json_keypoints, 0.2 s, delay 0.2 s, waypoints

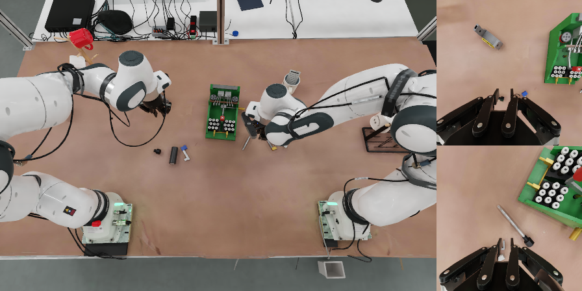R 341 -175 51, -3 1 -100, 93 36 -3, 25. L 385 283 187, 2 1 -100, -7 -100 -1, 32. Camera -88 20 1054, 35 1 -94, 0 -100 -1
{"right": {"points": [345.5, -176.4, 170.8, 320.5, -183.0, 51.5, 362.2, -166.7, 50.3]}, "left": {"points": [383.1, 281.3, 307.0, 383.4, 256.5, 186.7, 387.0, 308.6, 187.3]}}

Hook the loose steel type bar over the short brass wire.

{"right": {"points": [340.3, -190.1, 178.3, 316.5, -199.8, 59.1, 357.3, -182.9, 57.7]}, "left": {"points": [386.2, 278.9, 312.4, 384.9, 253.1, 192.3, 389.4, 305.2, 192.5]}}
